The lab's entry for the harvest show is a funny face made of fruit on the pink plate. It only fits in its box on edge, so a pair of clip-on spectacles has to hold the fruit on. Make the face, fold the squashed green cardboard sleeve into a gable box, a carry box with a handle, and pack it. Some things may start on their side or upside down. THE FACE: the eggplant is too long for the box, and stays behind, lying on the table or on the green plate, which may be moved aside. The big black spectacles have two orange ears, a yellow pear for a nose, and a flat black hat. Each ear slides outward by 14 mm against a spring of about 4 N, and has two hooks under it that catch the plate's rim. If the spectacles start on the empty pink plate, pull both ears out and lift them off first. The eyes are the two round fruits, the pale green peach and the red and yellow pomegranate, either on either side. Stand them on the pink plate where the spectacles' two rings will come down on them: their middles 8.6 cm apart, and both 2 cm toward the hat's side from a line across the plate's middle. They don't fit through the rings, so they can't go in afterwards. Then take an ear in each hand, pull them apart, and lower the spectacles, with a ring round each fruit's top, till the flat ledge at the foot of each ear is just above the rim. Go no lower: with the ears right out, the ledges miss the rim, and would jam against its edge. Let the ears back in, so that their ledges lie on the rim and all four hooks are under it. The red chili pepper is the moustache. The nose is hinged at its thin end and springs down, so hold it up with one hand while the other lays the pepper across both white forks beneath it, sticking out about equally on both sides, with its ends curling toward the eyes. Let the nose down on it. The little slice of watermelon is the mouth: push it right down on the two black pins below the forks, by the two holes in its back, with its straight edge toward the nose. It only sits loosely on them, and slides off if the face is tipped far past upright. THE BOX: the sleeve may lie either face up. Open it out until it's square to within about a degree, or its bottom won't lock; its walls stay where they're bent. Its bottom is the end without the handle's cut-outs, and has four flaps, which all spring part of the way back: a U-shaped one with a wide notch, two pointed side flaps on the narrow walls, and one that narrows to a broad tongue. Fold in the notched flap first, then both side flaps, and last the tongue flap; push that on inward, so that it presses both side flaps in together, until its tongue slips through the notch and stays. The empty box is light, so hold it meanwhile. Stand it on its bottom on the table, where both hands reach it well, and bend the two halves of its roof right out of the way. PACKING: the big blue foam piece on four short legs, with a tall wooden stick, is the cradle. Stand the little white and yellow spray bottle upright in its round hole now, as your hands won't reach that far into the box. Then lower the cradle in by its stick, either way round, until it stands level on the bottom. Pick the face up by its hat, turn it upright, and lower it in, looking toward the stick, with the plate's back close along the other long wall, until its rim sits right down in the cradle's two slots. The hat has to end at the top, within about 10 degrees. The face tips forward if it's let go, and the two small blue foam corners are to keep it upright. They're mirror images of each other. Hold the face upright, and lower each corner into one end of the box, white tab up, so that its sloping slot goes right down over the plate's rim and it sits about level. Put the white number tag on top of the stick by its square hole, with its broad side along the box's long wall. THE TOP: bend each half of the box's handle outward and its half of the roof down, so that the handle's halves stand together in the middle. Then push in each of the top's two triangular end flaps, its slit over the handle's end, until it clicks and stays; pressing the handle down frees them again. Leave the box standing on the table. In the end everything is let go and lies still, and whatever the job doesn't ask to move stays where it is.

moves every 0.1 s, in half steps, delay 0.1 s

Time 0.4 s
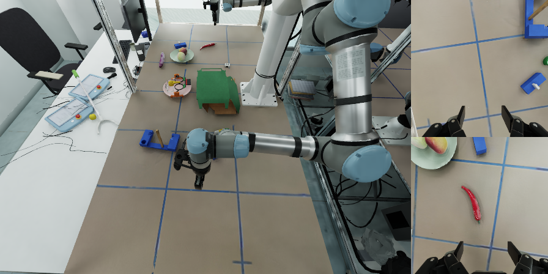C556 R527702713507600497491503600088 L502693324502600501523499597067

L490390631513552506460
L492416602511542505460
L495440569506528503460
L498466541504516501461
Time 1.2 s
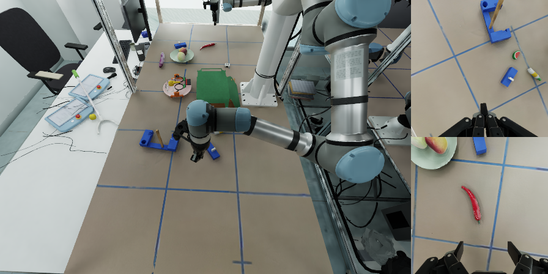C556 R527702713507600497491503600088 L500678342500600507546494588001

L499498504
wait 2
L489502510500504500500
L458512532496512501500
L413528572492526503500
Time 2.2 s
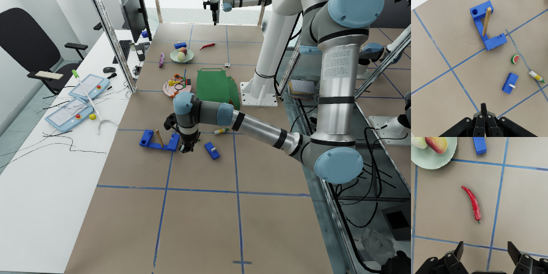C556 R527702713507600497491503600088 L486683356500600502560498580000

L382564696493544505500
L373586780495556509500
L408568725499542506500
L407590824501556510500
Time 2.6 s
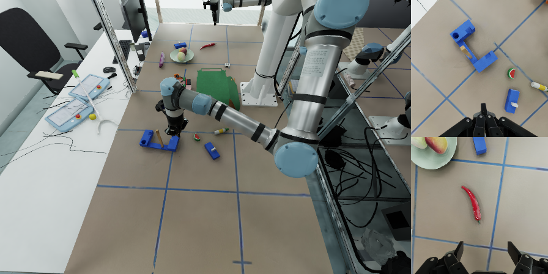C556 R527702713507600497491503600088 L469692383497600499576503565000

L434570757503542508500
L456552698503532506500
L468566785509542509500
L481552727507532507500
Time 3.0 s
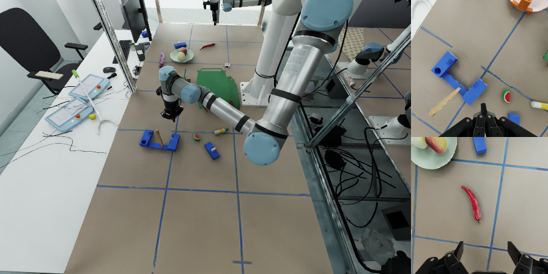C556 R527702713507600497491503600088 L460700414494600501586505550000

L500572851514548510500
L509556783511538509500
L512542718509528505500
L543546795517536506500
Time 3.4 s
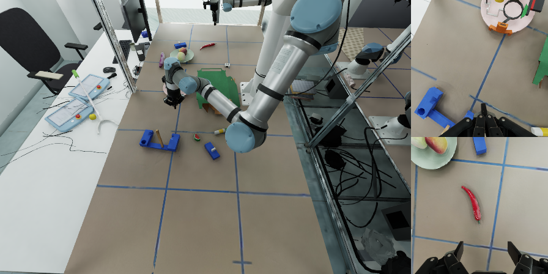C556 R527702713507600497491503600088 L458708448491599506593506535000

L538534731513526504500
L578538831521536505500
L566526761517528504500
L555518698513522504500
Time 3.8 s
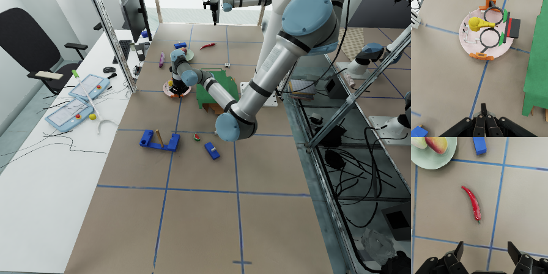C556 R527702713507600497491503600088 L463713479490599513597507523000

L584514743519526503500
L613508779523528503500
L600506741521524503500
L608500740520522501500
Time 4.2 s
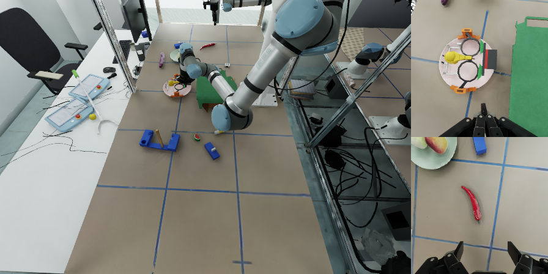C556 R527702713507600497491503600088 L472715508490597521599507513000

L590496687516518502500
L566496630512512500500
L543496581508508501500
L524498543
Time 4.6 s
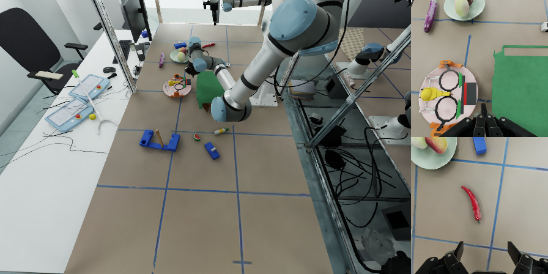C556 R527702713507600497491503600088 L483714532492595529600507506000

L511500523
L506500511
L503500506
hold
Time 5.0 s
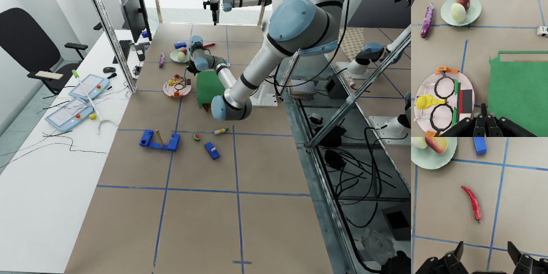C556 R527702713507600497491503600088 L486714536492595531600507504000

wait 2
L498512502
L498524502
L496536501
L498532500
L498536498
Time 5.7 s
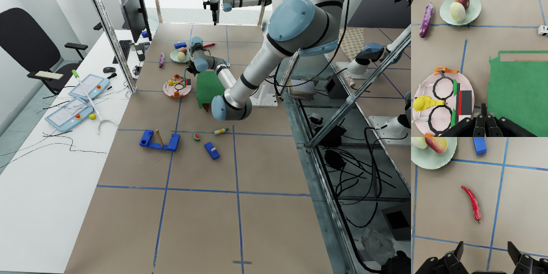C556 R527702713507600497491503600088 L486716537492595531600507504000

L498540498
L497544496500502498500
L497538496
L497540496
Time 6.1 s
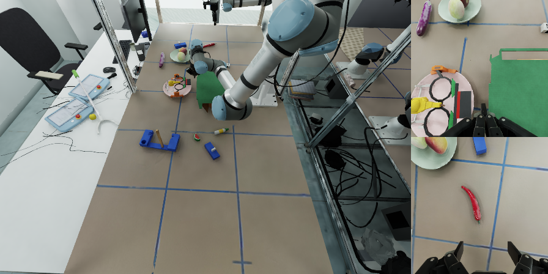C556 R527702713507600497491503600088 L485720537492595531600507504000

L497542496
L497544496
L497536496
L498538498498502500500
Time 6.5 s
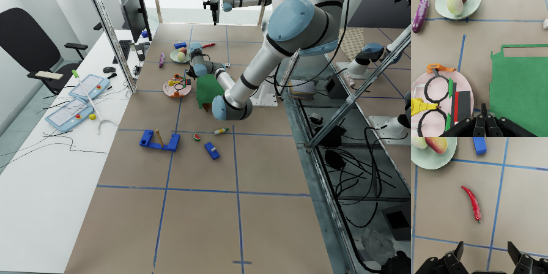C556 R527702713507600497491503600088 L485726537493595531600506503000

L500540498
L500544498
L500536500
L512526498500504500500
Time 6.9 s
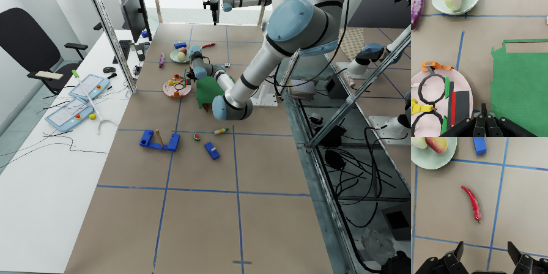C556 R527702713507600497491503600088 L485730536493595531600506503000

L522516499
L532508498500506500500
L536506495500506500500
L538502497500506500500
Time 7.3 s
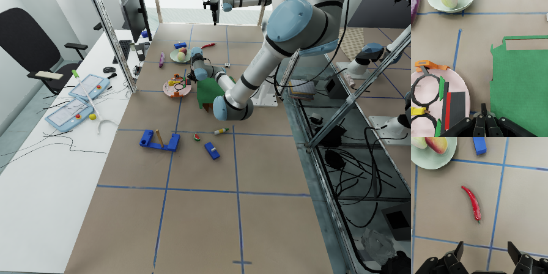C556 R527702713507600497491503600088 L487732537493595531600507501000

L536500495500506498500
L534500495
L530500496
L528494496499498496500
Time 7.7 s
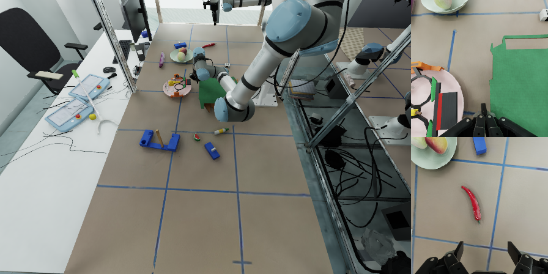C556 R527702713507600497491503600088 L491732536494595531600506499000

L528488496499492494500
L528484496499486490500
L530482496498482488500
L532480496500480486500
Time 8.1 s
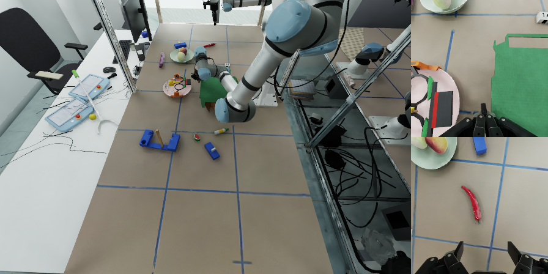C556 R527702713507600497491503600088 L494731536495595531600504502000

L532480496500478486500
L526484496501484490500
L520490497499488494500
L512494496499494496500
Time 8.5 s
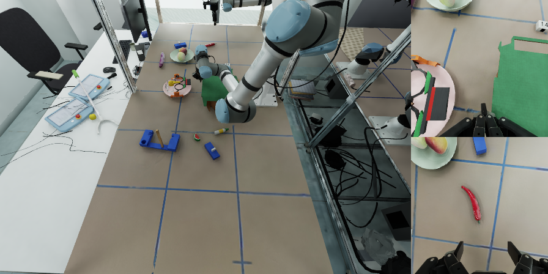C556 R527702713507600497491503600088 L497728536498595531600499510000

L508498497
L504500497
hold
hold
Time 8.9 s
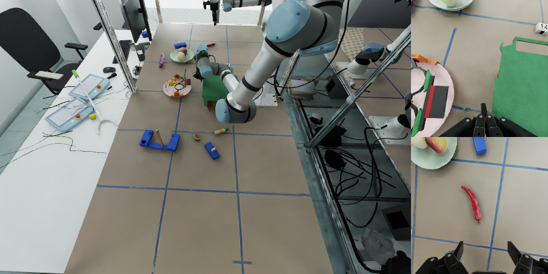C556 R527702713507600497491503600088 L498728536498595530599498512000

hold
L512498502499494496500
L523494505499488492500
L529490508501486492500
L535486507501482490500
L537486505500480488500
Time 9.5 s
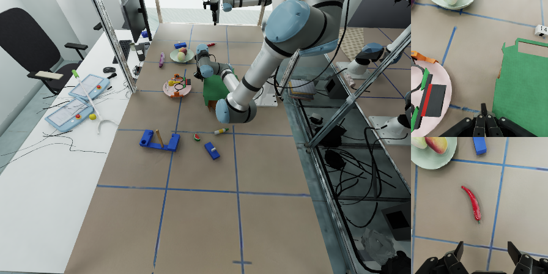C556 R527702713507600497491503600088 L501727537499595530599496516000

L529488502501484490500
L528490500501484490500
L528490500501484490500
L526492498501484492500
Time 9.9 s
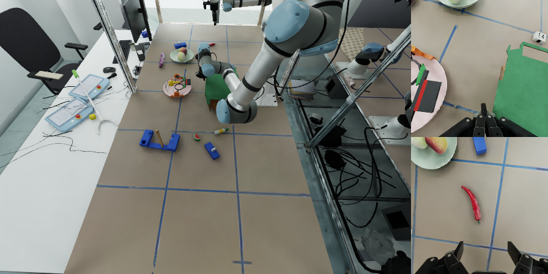C556 R527702713507600497491503600088 L504726537501595530597492523000

L526492498501484492500
L524494499501484492500
L524494499501486492500
L522496499501488494500
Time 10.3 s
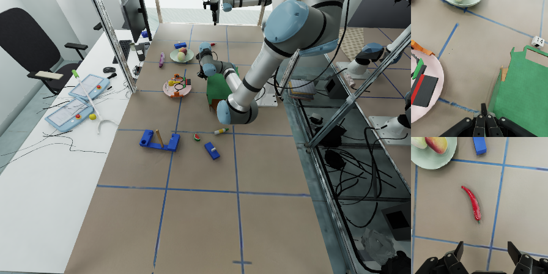C556 R527702713507600497491503600088 L507725537502595531595488529000

L520496497501488494500
L518498498499490494500
L516498498499490494500
L516498498499492494500
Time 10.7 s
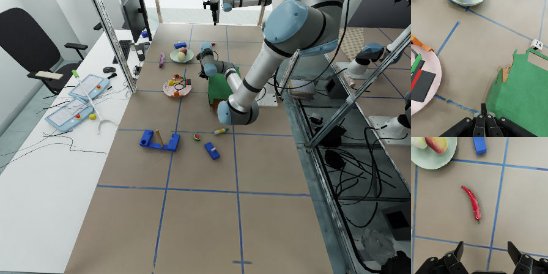C556 R527702713507600497491503600088 L509724537503595531593486534000

L514498498501492496500
L514498498501492496500
L510500499502494498500
L510498501502494498500
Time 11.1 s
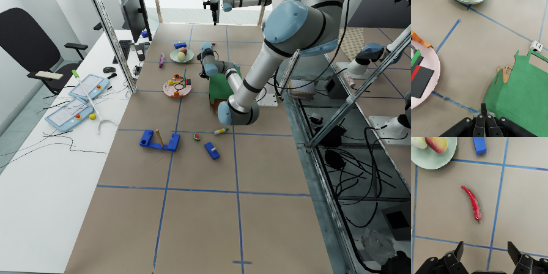C556 R527702713507600497491503600088 L511724537504595532591483537000

L508500501
L508500501500496498500
L508500499500496498500
L508500499500496498500
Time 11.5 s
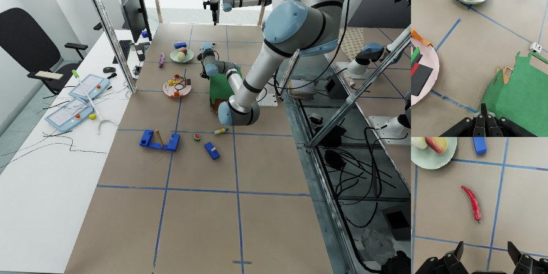C556 R527702713507600497491503600088 L512724537505595532591483539000

L508500499500494498500
L508500499499494496500
L508500499499494496500
L508500499500494498500
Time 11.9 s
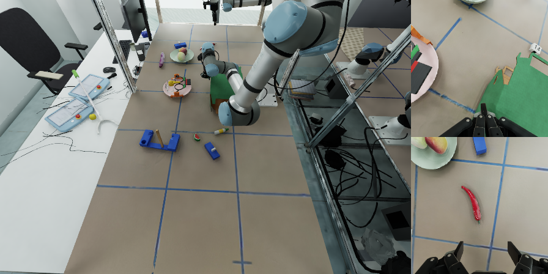C556 R527702713507600497491503600088 L513724537505595532590482541000

L510500499
L508500499502496498500
L506500497
hold
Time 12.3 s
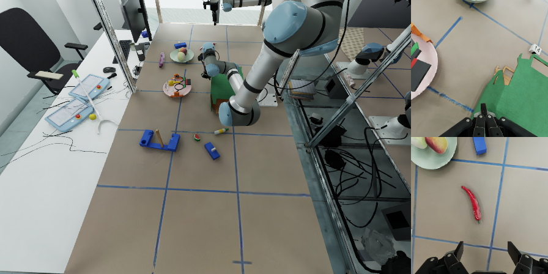C556 R527702713507600497491503600088 L514724537505595532588481543000

hold
hold
hold
hold
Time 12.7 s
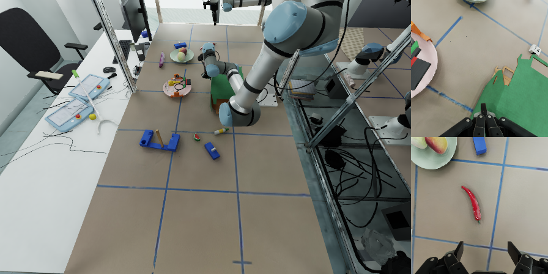C556 R527702713507600497491503600088 L514724536505594533588480543000

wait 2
L490454501
L482408502
L486372484496492503514
L491346467495484507505
L507344436493472511514
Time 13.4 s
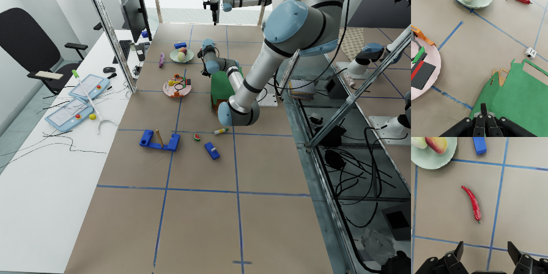C556 R527702713507600497491503600088 L514716536505594533588480544000

L520348412492460513514
L531354391490452516512
L526392410492462513515
L533394405490460514511
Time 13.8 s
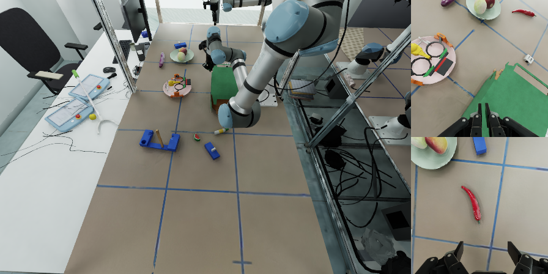C556 R527702713507600497491503600088 L516695526495596529580487558014

L535394400490458514517
L539382390488454516511
L542374381488448518518
L533402405492460513518
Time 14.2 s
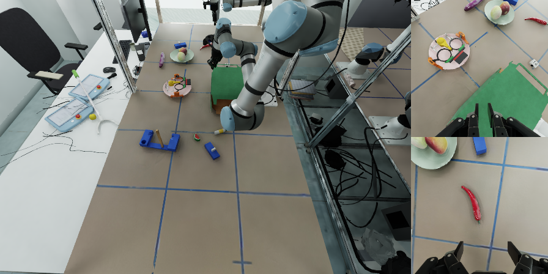C556 R527702713507600497491503600088 L520684516486596524571493570025

L533398403492458513512
L535394398490458514517
L539384390490454516511
L543372383488450518517
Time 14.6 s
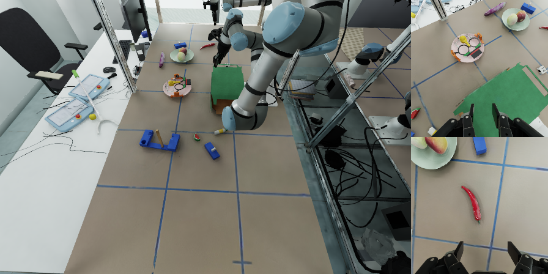C556 R527702713507600497491503600088 L524671503477596517557499582040

L546366377488446518517
L533398403490458516511
L523430432493472511509
L511460460497484506500
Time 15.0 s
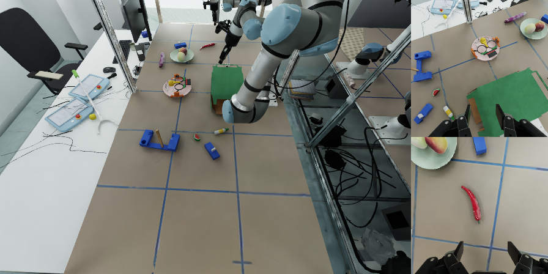C556 R527702713507600497491503600088 L529656490468594507539507592056

L505480479499492504500
L501490490
L499496496
hold
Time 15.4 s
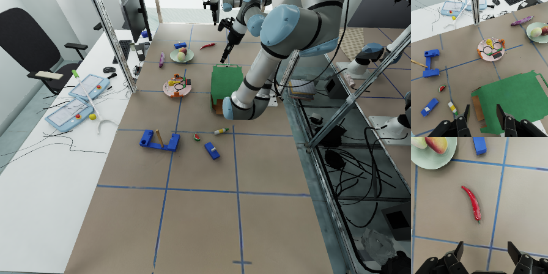C556 R527702713507600497491503600088 L531653487466594504534508594057

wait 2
L500504498
L499518496498494500500
L501542492496486501500
L502572484494478503500
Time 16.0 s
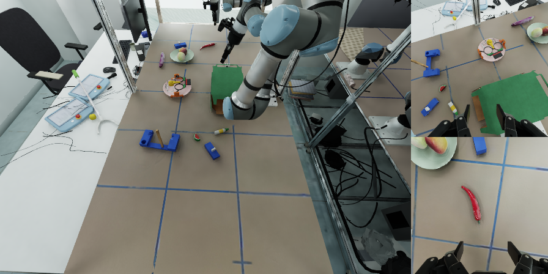C556 R527702713507600497491503600088 L531653486465594504533508594057

L503604475491468505500
L508632467489460510500
L514656454490454514500
L522676442490450517500
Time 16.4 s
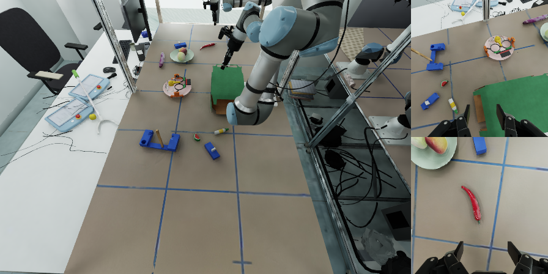C556 R527702713507600497491503600088 L531664484464593497522512597057

L530690427491450521500
L539698414492450527500
L545700399492450531500
L551698386497454535500
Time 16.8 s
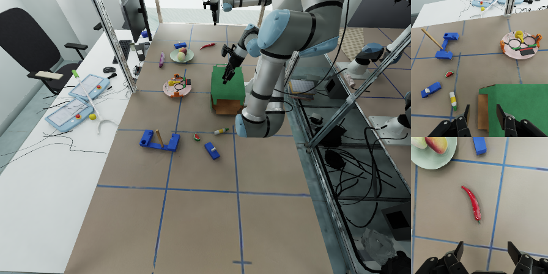C556 R527702713507600497491503600088 L535689475457589483497517598057

L556690375499458536500
L558678367503462538500
L558662363507468539500
L554644361509474539500
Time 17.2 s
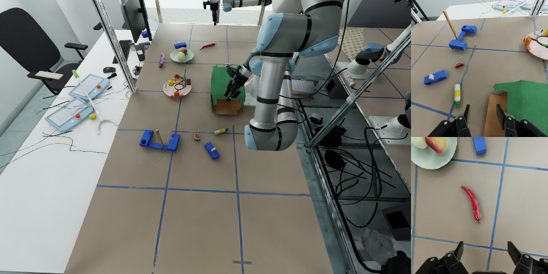C556 R527702713507600497491503600088 L541709462449582475479516596057

L548622366511480537500
L544602377513484533500
L535582390512488529500
L528562409511492523500
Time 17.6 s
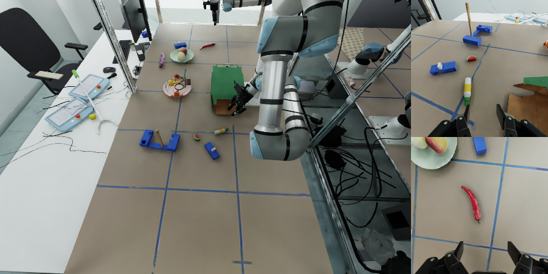C556 R527702713507600497491503600088 L547725446439575473468507594057

L519544433508494517500
L512528456505498509500
L507516475503498506500
L502510486
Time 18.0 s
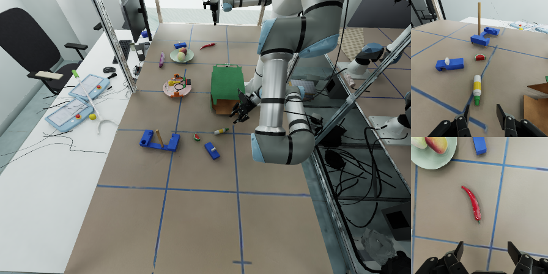C556 R527702713507600497491503600088 L550730438435571474465501593057

L501506492
L499504494
L499502496
hold
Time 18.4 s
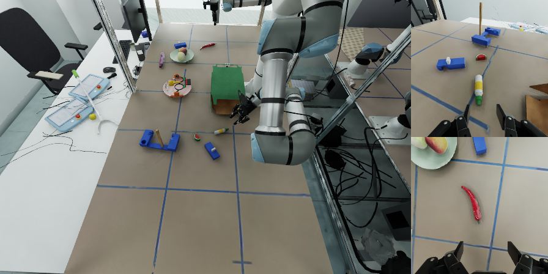C556 R527702713507600497491503600088 L550731437434571474464500593057

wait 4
L491508493
L482516488
L475522483
L469524480500502500500
L467526478
L467528478
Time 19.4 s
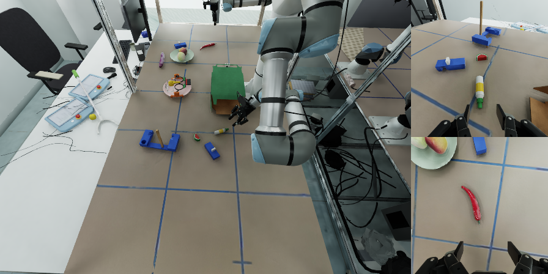C556 R527702713507600497491503600088 L547734434434570475465500594057

L467528478
L467528480
L467530480
L465532483
